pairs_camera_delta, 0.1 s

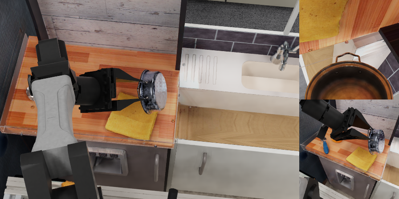R -25 -19 1005, 68 1 73, -4 -100 5, 34. Camera 1128, 0 -44 -90

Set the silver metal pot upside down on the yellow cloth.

position x=-20 y=-3 z=-2 rotation rx=-14.3 ry=+7.5 rz=-20.0 grip=-6
